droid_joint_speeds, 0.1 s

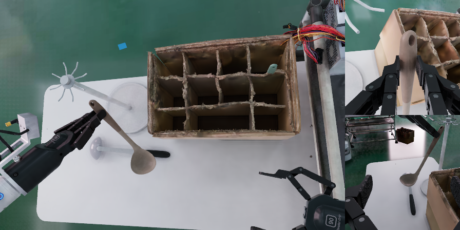R joints 62 -35 -17 74 -43 -86 10, 352 -44 465, 15 98 -13, 99 -15 -2, 95. L joints -123 2 105 -77 35 43 -50, 524 339 386, 71 -46 -53, -24 -87 43, 21. Camera 431 -19 983, 15 25 -96, 5 -97 -25

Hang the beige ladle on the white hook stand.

[0.00, 0.00, 0.00, 0.00, 0.00, 0.00, 0.00, 0.00, 0.23, -0.26, 0.06, -0.16, -0.58, -0.34, 1.12, 1.00]
